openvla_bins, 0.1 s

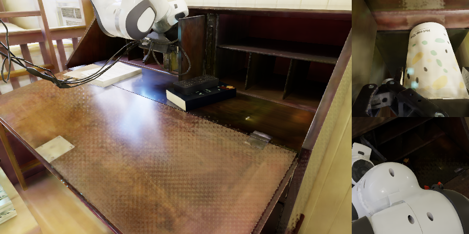R 41 -240 891, 46 41 79, -74 -32 60, 79. Camera 281, -1 -88 -47

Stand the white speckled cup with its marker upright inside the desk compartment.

127 129 128 127 128 128 254
